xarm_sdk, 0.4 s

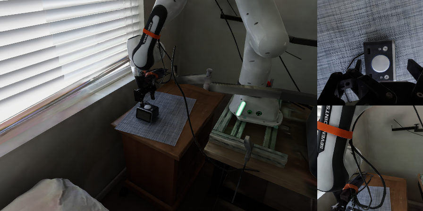R 453 127 98, -20 3 -98, 8 100 1, 86. Camera -48 865 685, 42 -71 -56, -86 -51 0
arm.set_servo_cartesian([453.0, 127.0, 98.2, 179.3, -11.5, 175.4])
arm.set_gripper_position(844)

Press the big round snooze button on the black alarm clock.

arm.set_servo_cartesian([450.0, 122.2, 100.3, 180.3, -10.3, 175.6])
arm.set_gripper_position(850)
